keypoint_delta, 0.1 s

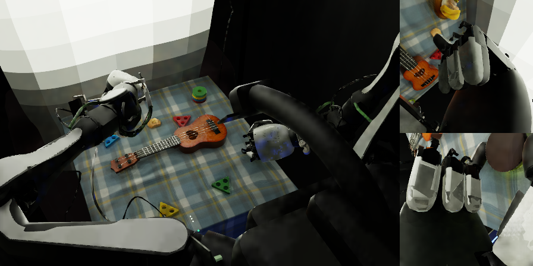R 170 827 745, -8 93 35, 97 -1 23, 43, tips 40 108 71, 45 43 84, 26 79 3, 39 82 -12, 57 74 -22. L -191 722 720, 0 100 -1, -4 0 100, 55, tips 21 -112 82, 23 -36 89, 19 -76 14, 35 -75 4, 52 -75 -7. Camera 857, 0 73 69, 100 0 0

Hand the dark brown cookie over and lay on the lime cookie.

R497507492507502499494502496i500499500 L500500500500500496500500504t500500500i500500500
